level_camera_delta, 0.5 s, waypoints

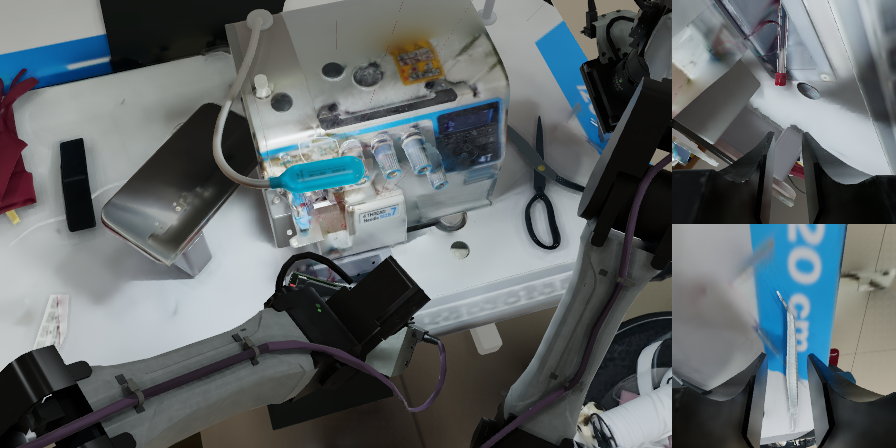R 398 740 550, 6 94 34, 96 -15 25, 32. L -51 719 289, -9 81 58, -31 53 -79, 22. Camera 779, 0 88 47, 100 0 0

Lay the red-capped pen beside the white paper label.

R498448503512501495501 L515515510499497509499
